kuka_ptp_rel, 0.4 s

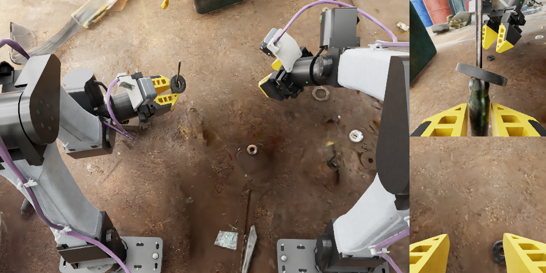R joints 0 104 53 -11 -36 -47, 384 -114 58, 39 59 -71, 84 -55 0, 47. L joints 9 116 27 66 74 34, 332 100 84, 40 -91 -10, -90 -37 -22, 17. Camera -5 -12 683, 36 6 -93, 2 -100 -6

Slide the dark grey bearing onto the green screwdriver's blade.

R: PTP_REL {A1 -2.91, A2 4.99, A3 4.39, A4 -2.84, A5 -0.38, A6 -4.14}
R: GRIP(46.0)
L: PTP_REL {A1 0.00, A2 0.08, A3 0.00, A4 0.00, A5 0.00, A6 0.00}
L: GRIP(0.0)
